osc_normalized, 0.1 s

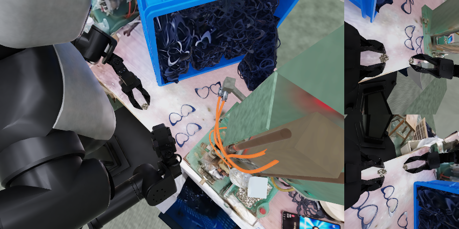R 190 -94 26, 14 66 -74, 98 -21 0, 33. L 187 48 11, 8 -68 -73, -99 -11 0, 34. Camera 156 -266 858, 14 24 -96, 86 -51 0

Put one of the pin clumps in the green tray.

[0.005, -0.067, 0.060, 0.002, 0.000, -0.097, 1.00, -0.003, -0.004, 0.077, 0.000, 0.000, 0.000, 1.00]
